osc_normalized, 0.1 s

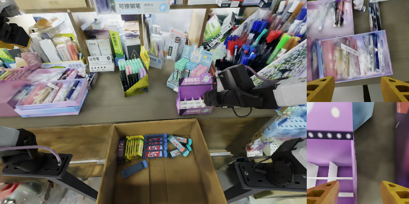R 288 -262 72, 71 9 -69, 13 -99 1, 44. L 270 448 308, 48 1 -88, 1 -100 -1, 51. Camera -149 -28 492, 69 5 -72, 5 -100 -2

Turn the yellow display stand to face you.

[-0.024, -0.013, 0.046, -0.013, 0.011, -0.010, -0.02, 0.000, 0.000, 0.000, 0.000, 0.000, 0.000, -0.11]
